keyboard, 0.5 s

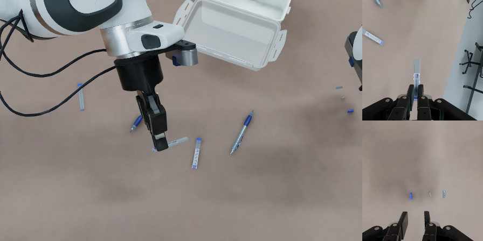R 442 730 422, 3 100 3, -18 -2 98, 29. L -31 628 254, 24 71 -67, 29 -71 -65, 10. Camera 799, 1 90 43, 100 -1 0

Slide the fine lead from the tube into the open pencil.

R> x1 L> x2
